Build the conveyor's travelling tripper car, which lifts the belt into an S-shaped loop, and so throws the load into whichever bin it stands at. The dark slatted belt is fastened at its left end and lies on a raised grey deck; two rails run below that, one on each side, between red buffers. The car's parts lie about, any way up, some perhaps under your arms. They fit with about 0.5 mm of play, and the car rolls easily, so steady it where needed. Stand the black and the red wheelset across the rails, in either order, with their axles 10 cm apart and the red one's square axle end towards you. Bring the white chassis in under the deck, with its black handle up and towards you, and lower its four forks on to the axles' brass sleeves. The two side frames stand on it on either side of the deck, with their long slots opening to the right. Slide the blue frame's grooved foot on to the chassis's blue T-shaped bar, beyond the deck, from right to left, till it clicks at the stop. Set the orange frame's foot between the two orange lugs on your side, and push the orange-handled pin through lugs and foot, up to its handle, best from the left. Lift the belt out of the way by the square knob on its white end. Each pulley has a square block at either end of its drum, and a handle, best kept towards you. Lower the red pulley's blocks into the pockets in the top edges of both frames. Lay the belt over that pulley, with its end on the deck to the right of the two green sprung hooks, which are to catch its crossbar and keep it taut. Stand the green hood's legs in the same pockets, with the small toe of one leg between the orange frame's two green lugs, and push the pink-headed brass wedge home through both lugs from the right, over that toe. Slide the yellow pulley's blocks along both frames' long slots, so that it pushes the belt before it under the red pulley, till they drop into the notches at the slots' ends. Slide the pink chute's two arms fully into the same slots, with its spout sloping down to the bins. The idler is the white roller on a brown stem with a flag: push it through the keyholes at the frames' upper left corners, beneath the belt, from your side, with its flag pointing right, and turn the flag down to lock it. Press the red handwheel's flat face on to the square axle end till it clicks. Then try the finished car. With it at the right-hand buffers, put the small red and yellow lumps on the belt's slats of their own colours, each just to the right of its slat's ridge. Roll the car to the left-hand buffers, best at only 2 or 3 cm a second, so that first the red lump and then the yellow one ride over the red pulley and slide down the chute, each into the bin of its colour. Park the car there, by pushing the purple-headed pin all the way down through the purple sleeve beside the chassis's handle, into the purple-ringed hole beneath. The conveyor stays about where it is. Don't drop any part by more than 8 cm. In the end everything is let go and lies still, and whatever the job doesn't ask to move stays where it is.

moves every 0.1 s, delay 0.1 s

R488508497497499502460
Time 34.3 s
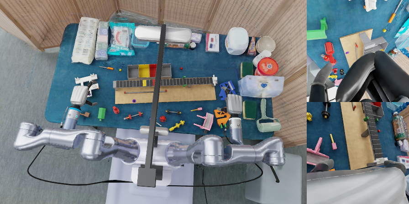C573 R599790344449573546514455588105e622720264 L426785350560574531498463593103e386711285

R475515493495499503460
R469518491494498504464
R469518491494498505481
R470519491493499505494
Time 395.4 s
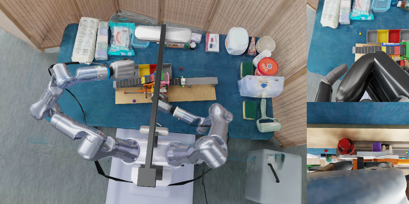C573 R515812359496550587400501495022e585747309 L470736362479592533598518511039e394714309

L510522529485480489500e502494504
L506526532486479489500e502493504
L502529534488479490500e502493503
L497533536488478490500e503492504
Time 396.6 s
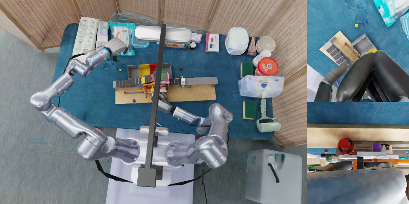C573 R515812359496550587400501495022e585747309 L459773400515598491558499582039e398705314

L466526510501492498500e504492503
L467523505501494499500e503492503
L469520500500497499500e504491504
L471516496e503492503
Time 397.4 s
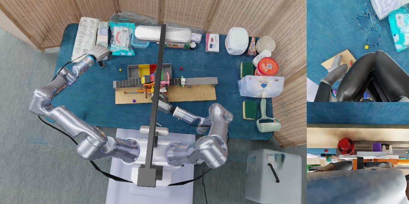C573 R515812359496550587400501495022e585747309 L437789400522597491548497588039e400700316

L486507488497502500500e502496501
L488505490498502500500e502497501
L491503492e501497501
L495502495499501500500e501498500
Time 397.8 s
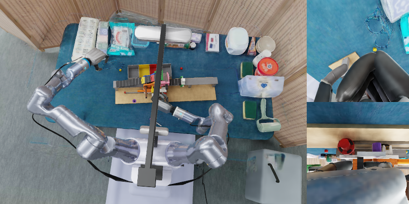C573 R515812359496550587400501495022e585747309 L431792396522597488550499587040e401699316

L499500498e500499500
hold
hold
hold
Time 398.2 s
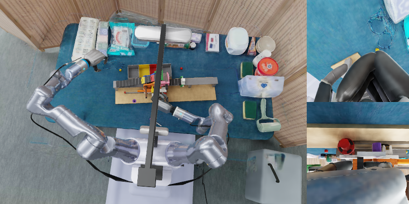C573 R515812359496550587400501495022e585747309 L431792395522597487550500586040e401699317

hold
R498500500500500500510 L509510506500502500490
R495500500500500500510 L518521512500504500490
R494501500 L520524510500505500500
R494502496 L518524511500504500500
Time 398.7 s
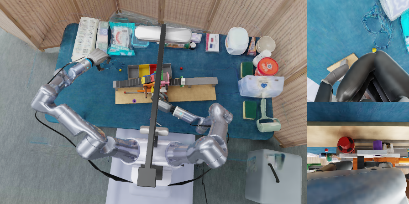C573 R515811360497549587400500496023e585747310 L436798398522597486554500584034e404705321

R495502494 L519526512500504500500
R496501494 L520524510500504501500
R498499491 L519525510500504501500
R498497487 L518527511500504500500
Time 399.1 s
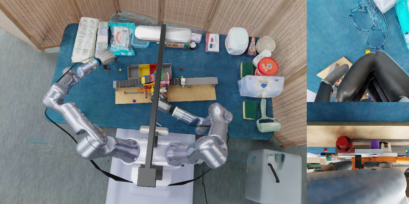C573 R514811359497549587400500496023e585747310 L443806403521597486558500582034e409714325

R498499488 L515524508500504501500
R499498486 L512523504500503501500
R499497485 L510523503
R498499487 L507519500
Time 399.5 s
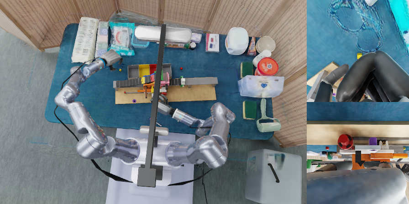C573 R514808355497548587400500496023e587746310 L449816406520597485561500579034e416724329

R498502492 L504515499
R498503495 L502513498
R498503496 L503514496
R498503496 L501510497
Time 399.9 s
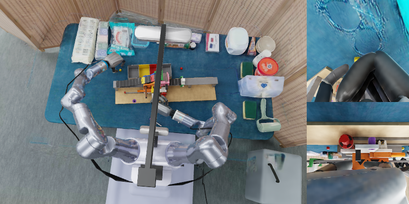C573 R514808354497549587400500496023e588745309 L451822405520597485561499579034e420731329

R498503496 L500509498
R498503496 L500508498
R498503497 L500509497
R498502498 L500508497
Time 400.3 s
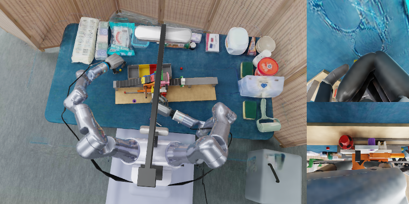C573 R514808353496549587400501496023e588745309 L452825405520597485561499579034e421734328

R499501498 L500507497
L500505498499501500485
L499505498500501500485
L499503499501501501479
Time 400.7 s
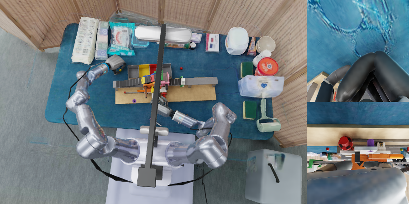C573 R514808353496550587400501495023e588745309 L452827405520597485562500578018e423737328

L500502499500500500484
L500500500499500500491
L500501500499500500491
L500501499500500501491
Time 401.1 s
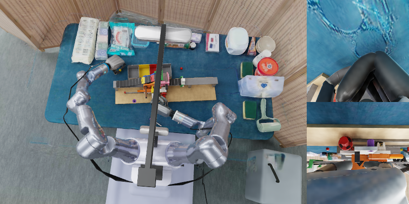C573 R514808353496550587400501495023e588745309 L452827405520597484562500579013e423738328

hold
hold
hold
hold
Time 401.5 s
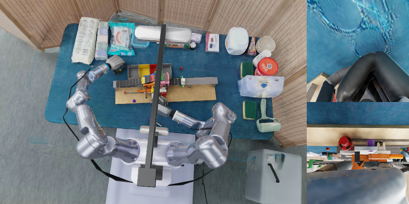C573 R514808353496550587400501495023e588745309 L452827404520597484562500579013e423737328

hold
hold
hold
R509479495500502504505 L500486499500500499491
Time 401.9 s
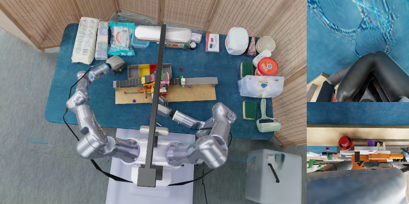C573 R514808353496550587400500495023e589745309 L452827404520597484562500578013e422735328

R518457491500503509505 L500471498499499499491
R523447491501503511500 L502455495497493494491
R523448490501503510500 L506450488495489489491
R523449489500503510500 L509450483493487487491
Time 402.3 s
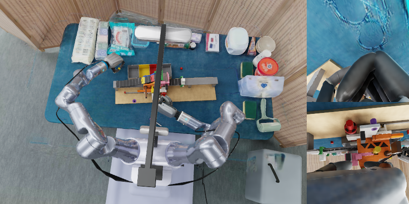C573 R521790348493549587401487499025e597737308 L452813401528594482555499583013e412721326

R524448489500503511500 L509451482493487487491
R527450490498504513500 L514453481494486488491
R530453490496505515500 L515460483496486490491
R519473495498504509500 L517472485496491491491
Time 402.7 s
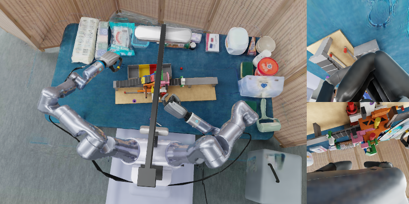C573 R530772344489549586404472504025e605728305 L454798395542589482540499592013e402708319

R514485497497503507500 L523478484496491491491e505473504
R516487497495503509500 L525480484498490494491
R519484497495504511500 L526482482498488494491
R517490498494504510500 L527488482499489496491
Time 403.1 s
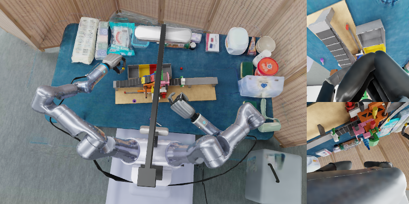C573 R538763342485553583410458511025e609725301 L465788388555582486524500597013e404699320

R515494499493504509500 L530491482499489497491
R515496499493503509500 L533492482500489498491
R511498500496502506500 L521495488500494499491
R510500501496503506500 L522497488500494498491
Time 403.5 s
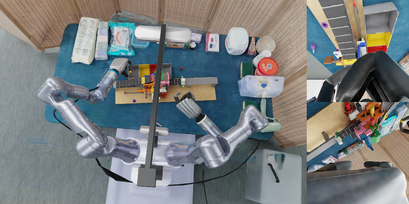C573 R542762341482558579416449518025e611724299 L475785382558581493511500599013e412696326

R511502502493503508500 L525497488501490498491
R513502502492503509500 L537497481500491498491
R509501502495502505500e505498493 L524496489500495499491e529510517
R512501505493504506500e505496493 L516506494501497499491
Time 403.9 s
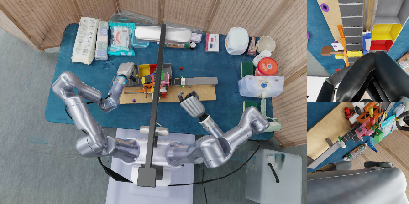C573 R546763342478563574423442526025e612724297 L484785376560580500500501600013e422702333

R515501508489505511500 L511517497501496500491
R517501513487507512500 L510522495
R515500517487507511500 L505518500
R512498521486507510500 L501514502
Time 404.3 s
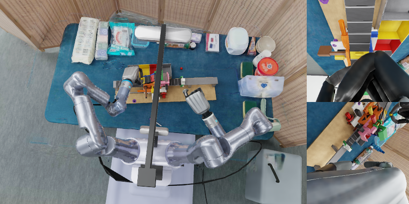C573 R553764346471572563436437544025e614720296 L489791374561579502497500600013e429710337

R511497524486508509500 L500512501
R509496527486508509500 L499506502
R507496530485508508500 L499502502
R506496533485508507500
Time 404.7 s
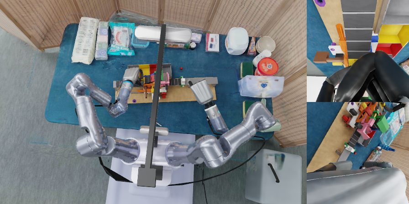C573 R556763356467581549451441565025e612709300 L490795374561579502496500600013e430713337

R504495535485508507500
R503500536485508505500
R501504537485508504500
R500503524491505503500
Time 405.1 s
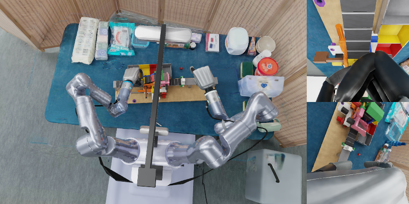C573 R558764369464586536464452580025e608697305 L490795374561579502496500600013e430713337

R499507522492504502500
R500516526489506502500
R499515528490506502500
R497519525491505501500
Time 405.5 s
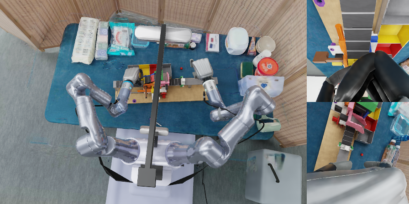C573 R558769379464590526472463589025e602691310 L490795374561579502496500600013e430713337

R496525523492504500500
R494527523492504501500e487511514
R496517515494503501500
R495518513495502500500
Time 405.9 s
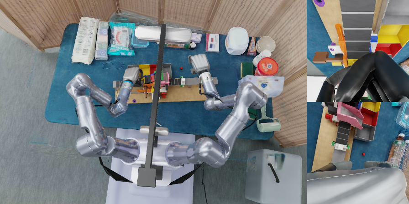C573 R558779387465592517478474594025e596694315 L490795375561579502496500600013e430713337

R496525516495502499500
R494531517494503498500
R496520511497502499500
R495520510497502499500
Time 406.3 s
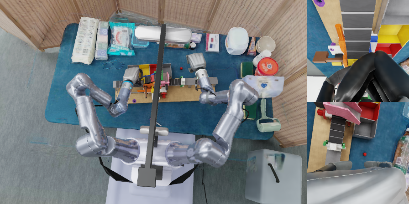C573 R557789393467594512481481596025e591699320 L490795375561579502496500600013e430713337

R497527514496502498500
R494533515495502498500
R496521509496502499500
R496521509496502499500
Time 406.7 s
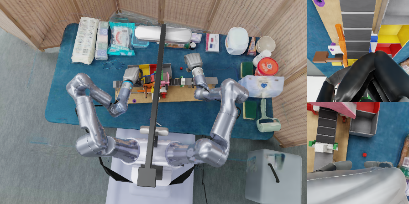C573 R555799398469595507484487598025e586706323 L490795375561579502496500600013e430713337

R496527514496502498500
R494531513495502498500
R495521509497501499500
R497516508498501499500
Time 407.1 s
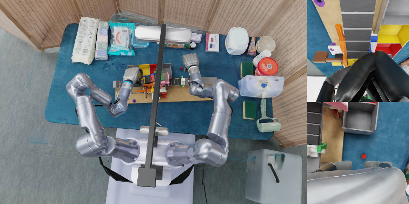C573 R554810402472596502487494599025e580713326 L490795375561579502496500600013e430713337

R498516508498502499500
R496515507498501499500
R496512506498501499500
R498510505
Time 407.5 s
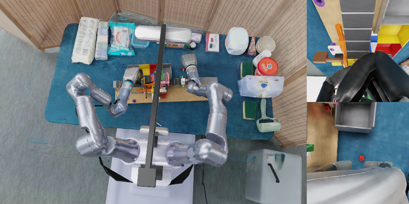C573 R554816405473596500488497599025e575718327 L490795375561579502496500600013e430713337

R498508505499500500500
R498506504
R499506503499501500500
R499506503
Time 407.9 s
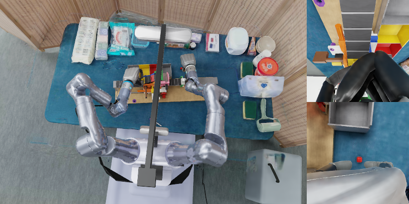C573 R553819407474597499489498599025e573722327 L490795375561579502496500600013e430713337

R498506503499501500500
R498503503
R498501502
R499499502
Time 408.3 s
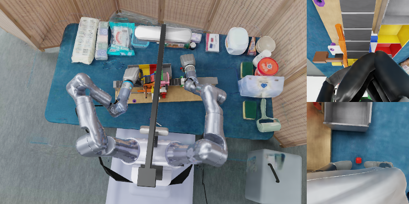C573 R553822407474597498490500600025e571724327 L490795375561579502496500600013e430713337

hold
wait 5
R498505500 L501500500
R497511500 L502500500
R496515498 L502500500
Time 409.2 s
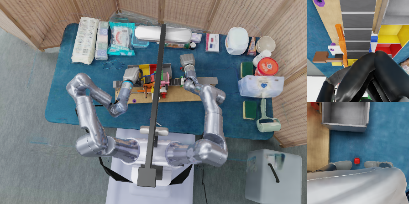C573 R552823408474597498490499599025e570726326 L490795374561579502496500600013e430713337

R497515497
R498511498499500500488 L501499500500500500514
R499507499499500500488 L501499500500500500511
R501503500500500500479 L500498500500500499513
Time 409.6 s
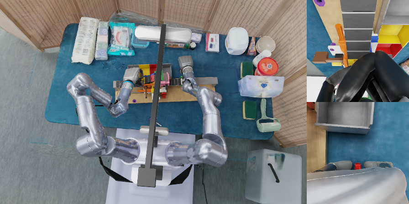C573 R551827408474597497490500599022e568730325 L490795374561580502496500600014e430713337

R501501499500500500484 L499497500500500499509
R501501499500500500491 L494492500500500500506
R501501499500500500491 L491489499
R501501499500501500491 L491489499
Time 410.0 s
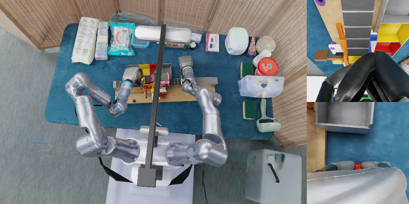C573 R551828408474597498489500599013e568730325 L489792375561579503496500600020e429712337

L495495499
L496496499
L495495499
L495494499
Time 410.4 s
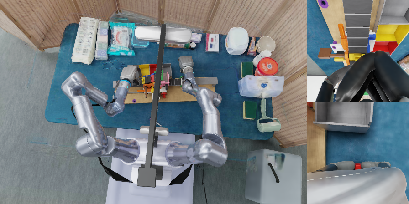C573 R551828408474597498490499600013e568730325 L486789374561579503496500600020e426708336

L496495499
L496495499
L495494499
L497497499
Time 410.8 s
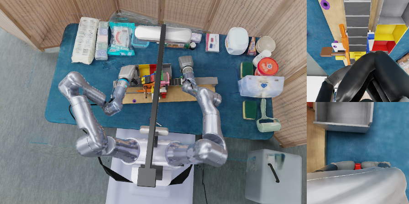C573 R551828408474597498490499600013e568730325 L485787374561579503496500600020e425706335

hold
hold
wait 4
R499486499 L494500500504507502507
R499472498500499499491 L488501501507513504507
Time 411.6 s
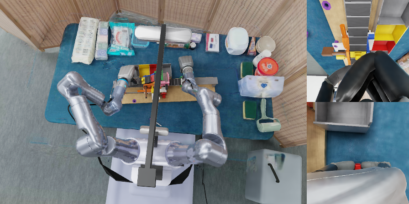C573 R551827407474597497490500599013e568729326 L484786374561579502498499600021e423705334

R498460500504498496491 L482504501507512505505
R497458499507497494491 L484504501506511505500
R492462494506497494491 L486504501505510505500
R493462494507497494491 L486503501505510504500
